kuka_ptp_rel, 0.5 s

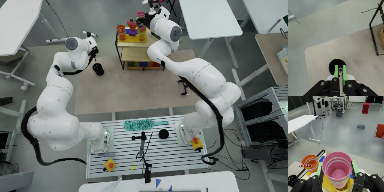R joints 0 -7 28 -106 2 168 4, 631 -45 542, 84 42 -35, 45 -90 0, 63. L joints -6 -19 -2 -128 5 143 9, 583 340 312, 54 -1 -84, -24 -96 -14, 7. Camera -149 -4 1176, 35 -2 -93, -9 -100 -2

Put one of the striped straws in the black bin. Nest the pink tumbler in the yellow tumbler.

R: PTP_REL {A1 1.47, A2 1.28, A3 -1.44, A4 0.68, A5 3.59, A6 0.46, A7 -4.44}
R: GRIP(22.9)
L: PTP_REL {A1 1.06, A2 7.99, A3 4.94, A4 -3.71, A5 -6.49, A6 8.60, A7 0.76}
L: GRIP(0.2)
